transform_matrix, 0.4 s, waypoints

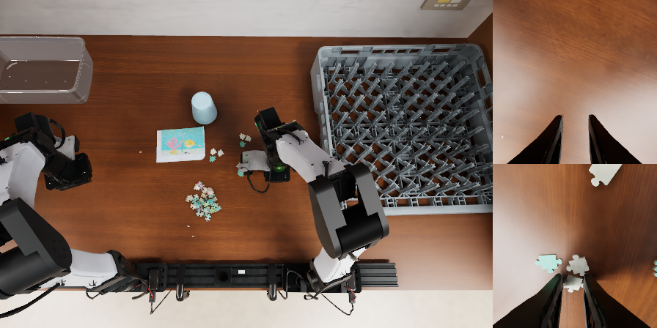R 287 -135 16, -1 -1 -100, 100 -1 -1, 20. L 245 378 71, -1 1 -100, 35 -94 -1, 24. Camera 32 -45 885, 30 -1 -95, 0 -100 1
right matrix: 0.007 1.000 -0.011 0.287 1.000 -0.007 -0.008 -0.135 -0.008 -0.011 -1.000 0.016; gripper: 0.020
left matrix: 0.938 0.347 -0.005 0.245 0.347 -0.938 0.014 0.378 0.000 -0.015 -1.000 0.071; gripper: 0.024

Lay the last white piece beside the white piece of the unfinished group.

right matrix: 0.012 1.000 -0.005 0.289 1.000 -0.012 -0.007 -0.135 -0.007 -0.005 -1.000 0.018; gripper: 0.035
left matrix: 0.937 0.349 -0.001 0.246 0.349 -0.937 0.011 0.379 0.003 -0.011 -1.000 0.071; gripper: 0.023
